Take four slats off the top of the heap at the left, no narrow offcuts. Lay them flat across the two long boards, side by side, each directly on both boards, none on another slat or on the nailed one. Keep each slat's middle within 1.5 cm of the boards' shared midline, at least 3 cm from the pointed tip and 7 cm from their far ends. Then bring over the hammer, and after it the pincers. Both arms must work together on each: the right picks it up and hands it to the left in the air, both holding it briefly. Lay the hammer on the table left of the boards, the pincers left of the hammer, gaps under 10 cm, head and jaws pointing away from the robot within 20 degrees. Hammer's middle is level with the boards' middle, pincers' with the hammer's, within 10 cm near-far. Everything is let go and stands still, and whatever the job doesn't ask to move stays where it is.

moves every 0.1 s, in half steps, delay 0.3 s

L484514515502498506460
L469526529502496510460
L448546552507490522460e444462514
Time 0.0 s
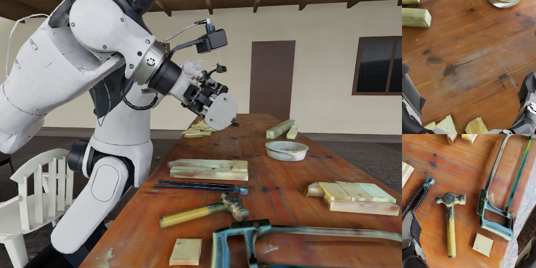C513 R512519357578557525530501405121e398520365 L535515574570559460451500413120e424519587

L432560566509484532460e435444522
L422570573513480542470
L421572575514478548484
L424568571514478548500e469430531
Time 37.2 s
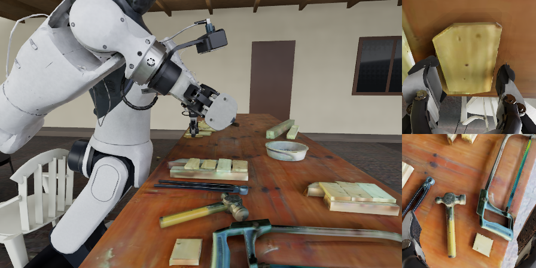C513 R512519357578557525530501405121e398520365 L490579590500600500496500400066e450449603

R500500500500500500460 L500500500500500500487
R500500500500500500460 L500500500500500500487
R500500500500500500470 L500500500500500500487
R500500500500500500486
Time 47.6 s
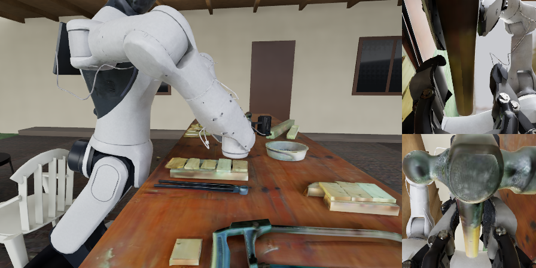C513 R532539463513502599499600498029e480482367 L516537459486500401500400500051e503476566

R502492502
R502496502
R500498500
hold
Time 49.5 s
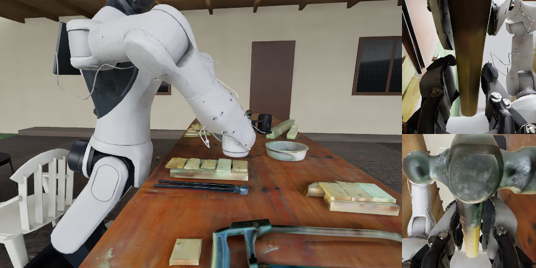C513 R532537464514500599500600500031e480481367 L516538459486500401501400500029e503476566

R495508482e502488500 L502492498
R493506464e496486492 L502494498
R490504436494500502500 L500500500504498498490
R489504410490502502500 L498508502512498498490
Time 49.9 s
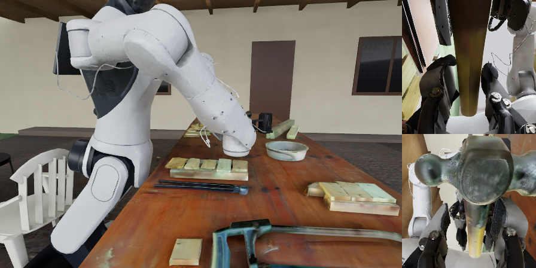C513 R533537463514500599500600500052e479481367 L516538459486501401501400499029e503476566

R485504402470504503500 L491528518528500495490
R481506407452506506500 L483544533540500495490
R481496417446506504500 L478556551544498494490
R481496425446506506500 L472564559542498493490
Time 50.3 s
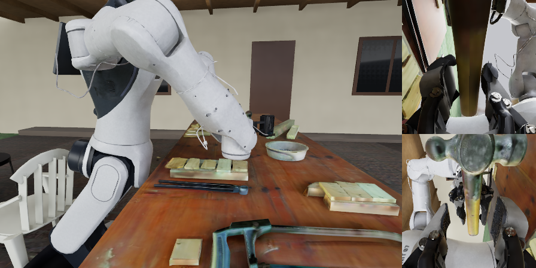C513 R530538449514507599499600493053e474476362 L515540460487507401499400493029e503473567

R480496433446506506500 L470572565540498495490
R480496435446504504500 L470574567540498495490e498464496
R478498437444504504500 L470570569542498495490e498460492
R478500439444506506500e458442503 L466564569544500494490
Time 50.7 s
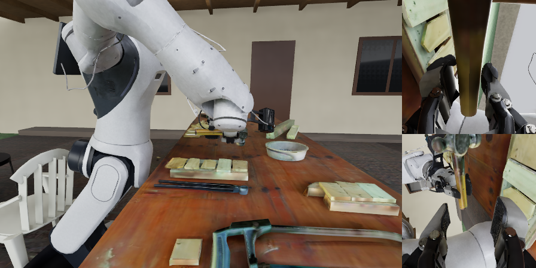C513 R526541433516545588492589456053e462459355 L511552469489536408495407464029e501464569

R476508443444504506500e472446513 L470554561544500494490
R478514445446504506500 L474548555546500492490
R478534451444502506500 L485538535550500490490
R480548457442502506500 L491532518550500492490
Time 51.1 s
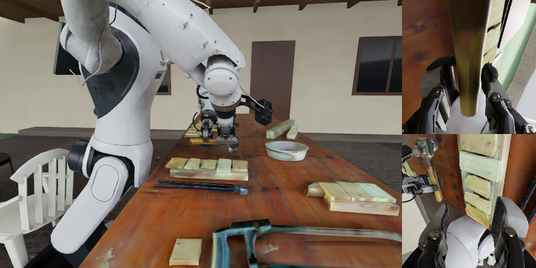C513 R521542419516577562486564425053e454446355 L505566483492562422492422438029e500456568

R481566475444502508500 L496526508550502492490
R486578490446502510500 L496530512552500492490
R488582504456502510500 L496528510552502490490e517494421
R492578510466500507500e582542547 L496528508552502490490e517504417
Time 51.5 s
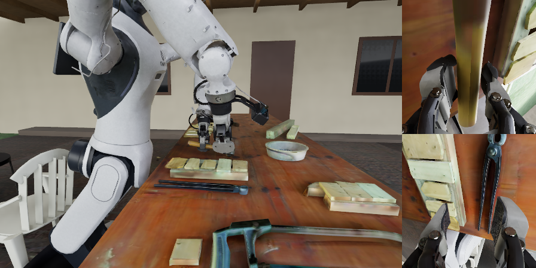C513 R519550409515595526480529406053e458438363 L503573488497585448489448416029e502449559

R494560510484500505500e551542522 L496526504546502492490
R494544512 L498524506540502493490
R498522502 L500516508528502495490
R498508502 L500510510520502497490
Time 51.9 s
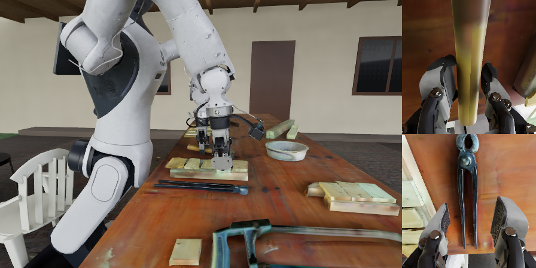C513 R518564408511599498477501403053e473440374 L503578490503598481488481403029e506447543

L500506510512500500490
L502506510506500500490
L502506510
L502504512
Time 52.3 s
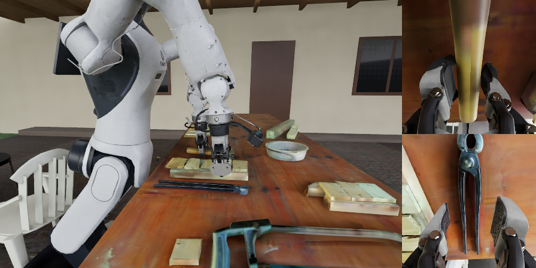C513 R517568409510599498477500403053e476443375 L503580490506600497486498401029e507449532

L502504512
L502504512
L500504510
L500502508
L500502504
hold
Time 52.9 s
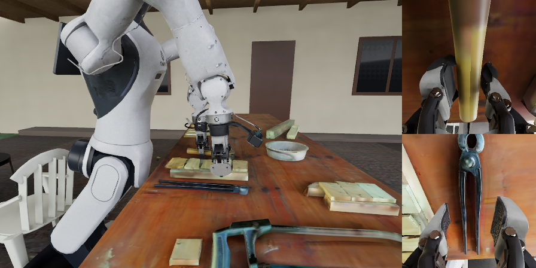C513 R517568409510599498477500403053e476443375 L503580490506600498486499401029e507449532

hold
hold
R492510502500498506490 L500500502500500500522
R484520507502498510490 L500500502500500500522
R486536506502498514493 L498486498500500500519
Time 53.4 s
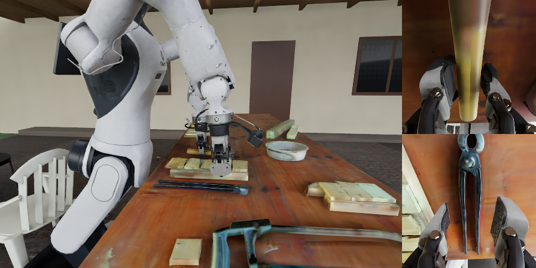C513 R517568409510599498477500403053e477444375 L503581491506600499486500401029e507449532

R492546504503500516500 L498470498
R496544502502500510500 L504446502
R498536500 L510430510
R498524500 L514438512
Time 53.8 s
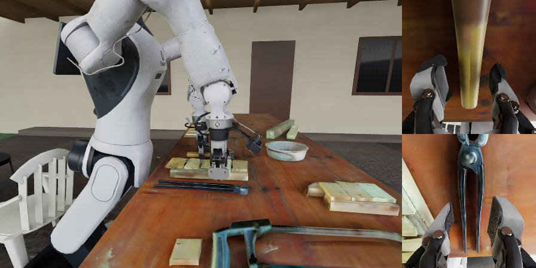C513 R515573410503600499478500402044e479446376 L503579491506600500487500401049e506447532

R500518500 L512454512
R500514500 L506476508
R500510500 L502492502
R500506500
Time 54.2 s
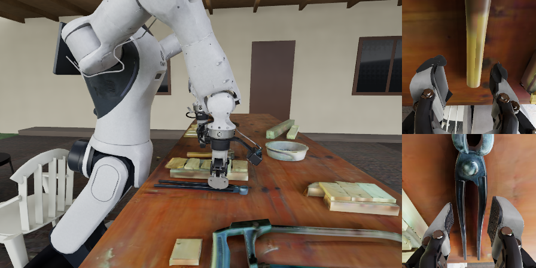C513 R515579410500600500478500402044e483451378 L505568494506600499487500401050e503439537

hold
hold
hold
hold
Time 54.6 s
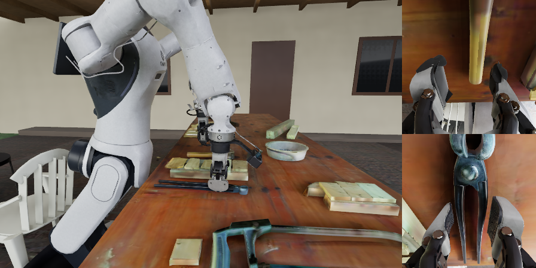C513 R515581410500600500478500402044e483453378 L505566494506600499487500401050e501436538

hold
R500500500500500500473 L508490496490500502508
R500500500500500500473 L516480491480500503508
R500500500500500500482 L524470493468500503505
R500500500500500500485 L522468493460500507500
R500500500500500500485 L524468495458498507500
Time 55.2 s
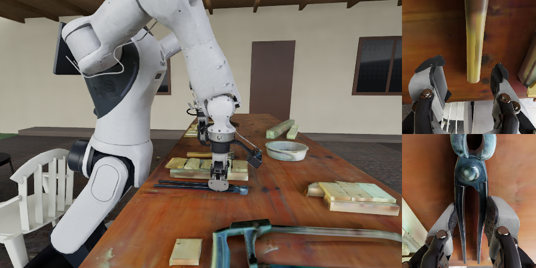C513 R515581410500600500478500402033e483453378 L506565493505600494486495401054e501436541

R500500500500500500485 L524470495456498508500
R500484500 L524472493456498508500
R500468500 L524476495456498508500
R502432502508500498490 L522478495456500508500
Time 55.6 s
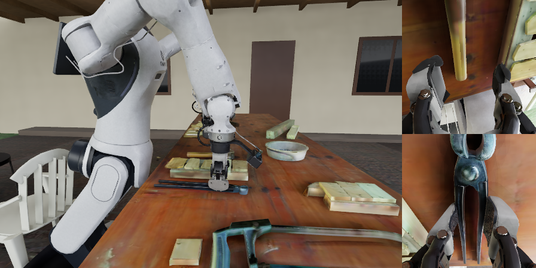C513 R515581410500600500478500402032e483452378 L509559490500594466485467407057e497436557

R502406504518500495490 L520478497456498510500
R511394516536500491490 L520478495456498510500e486558559
R515394529550500490490 L520480495456498508500e490562548
R519410541558500488490 L522480491456498508500
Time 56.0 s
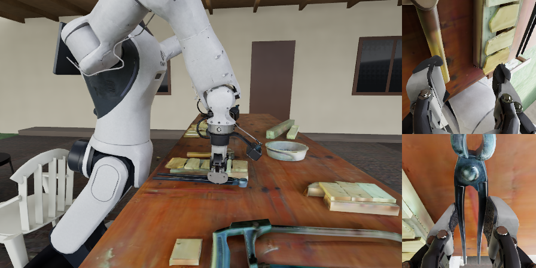C513 R514573411500600504479504402032e479448375 L513553488495578438487438423057e493442571

R524426549560500488490e433536428 L520480491456500508500
R524444557560500490490e456554439 L520480491456500508500
R528452565560500488490 L520482491456500510500
R524464569560500490490 L520480487456500510500
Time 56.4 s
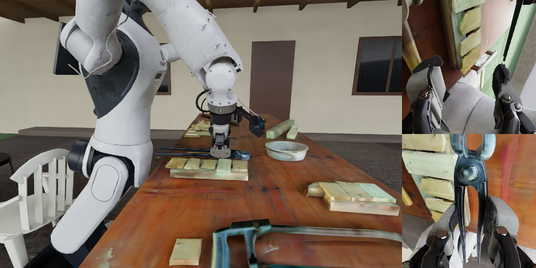C513 R517554418506592538482539409032e464444363 L516547486490554416491416447057e492453580

R524472569560500490490 L519482483458500507500
R524478569560500492490 L517480473458500507500
R522480571560498492490 L517480467460502507500
R523482577560498492490 L509490464476502505500
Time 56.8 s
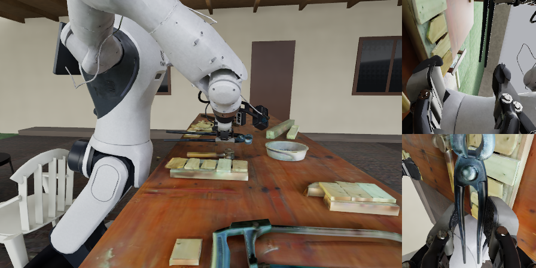C513 R522545432512567573488574434032e461455355 L520541483487523404496403477057e494465580

R521484585558498492490 L503498464490500500500
R521488597556498492490 L499498470
R522490605554498492490 L497500480
R516494602532498497490 L500500490
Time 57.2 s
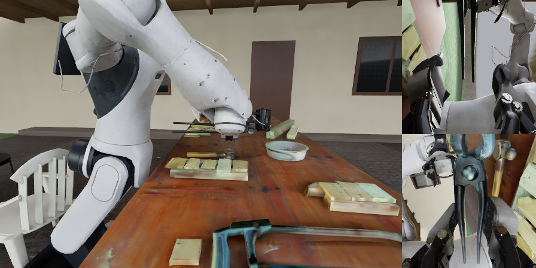C513 R527540447515529594495596471032e468469357 L522538476486501401500400499057e498475575

R511498594510498500490e552514560
R510492568e540492549
R506494546
R507496518
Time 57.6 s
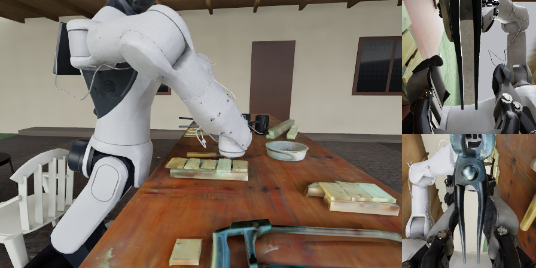C513 R531538466515501599499600499032e479482367 L522538472486500401500400500057e499476573

R504494506
R504494500
R502494502
R502494502
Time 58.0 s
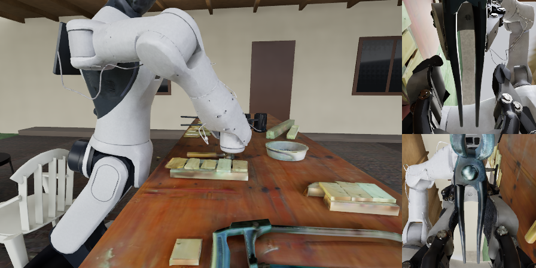C513 R532538474514501599500600499032e484481373 L522538472486500401500400500057e499476573

R502494502
R500496500
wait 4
L500500502500500500460
L500498502500500500460
L500498502500500500470
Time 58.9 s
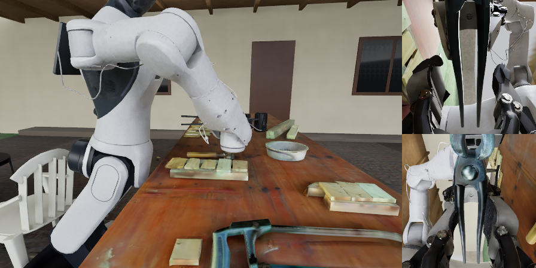C513 R532537474514501599500600499032e484481373 L522538472486500401500400500057e499476573

L500498500500500500481
L500500500500500500481
L500500500500500500481
hold
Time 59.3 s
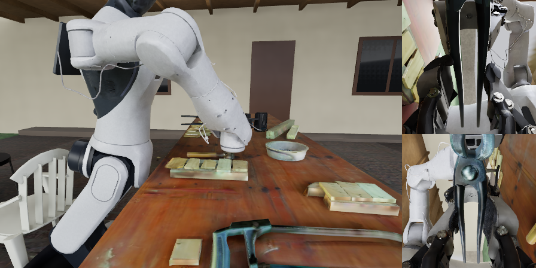C513 R532537474514501599500600499032e484481373 L522537472486500401500400500035e499476573

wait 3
R500500500500500500529
R500500500500500500529
R500502500500500500523
R500504498500500502506
R497504482e500490498
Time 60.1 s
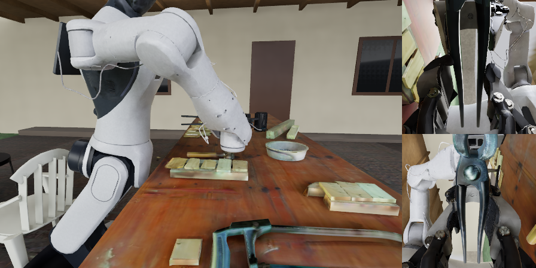C513 R532537474514500599500600500046e484481373 L522538472486500401500400500035e499476573

R497504464e494488490
R492504432494500498500 L500500500506500500490
R489502410492502498500 L500502502514500498490
R489502400476506497500 L498506514530500495490
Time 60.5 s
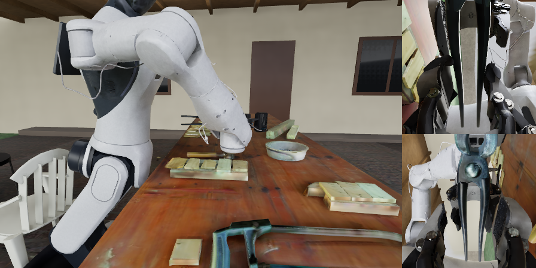C513 R532537472514500599500600500060e483480371 L522538472486500401500400500035e499475573

R485502404460506495500 L499512526544498494490
R485492408454506494500 L500514546550498492490
R485490412452508492500 L498516558550500490490e475414517
R483490419450508492500e416430457 L498522570550500490490e471422515
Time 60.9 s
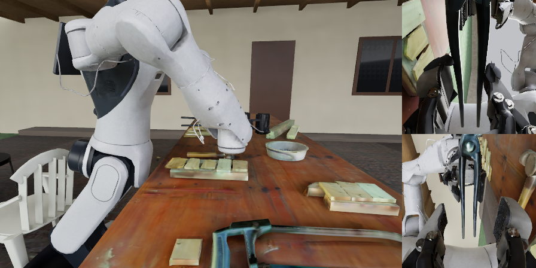C513 R529539455515513598501599487060e476473363 L522540474487517402498401484035e498469575

R483488421450508492500e415440465 L497526574550500492490
R483484423450508490500 L499534578548498492490
R481486423450506492500 L499540580546500490490
R481484423450506492500 L497548580546500492490
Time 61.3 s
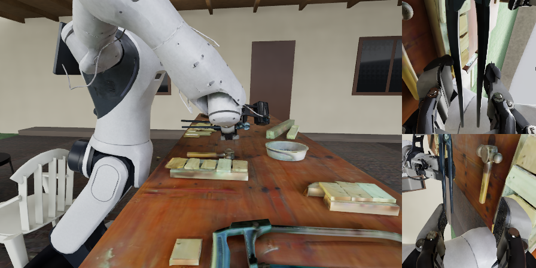C513 R525539438521546586503588452060e462457355 L521546487489551415493414449035e493454578

R481486419450508492500 L497552578548500492490
R479486421456506492500e434468496 L494554570548500492490
R477488421462504493500e438476496 L494554566550500492490e511480472
R482490441476504495500 L494554554552500492490e523488457
